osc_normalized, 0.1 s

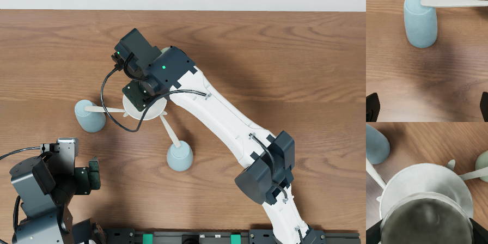R 363 125 189, 27 28 -92, 70 -71 -1, 64. L 186 280 163, 68 0 -73, 1 -100 1, 89. Camera 28 35 899, 34 -1 -94, 0 -100 1

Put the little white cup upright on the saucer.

[0.003, 0.002, -0.014, 0.005, -0.001, -0.004, -0.24, 0.000, 0.000, 0.000, 0.000, 0.000, 0.000, -0.95]
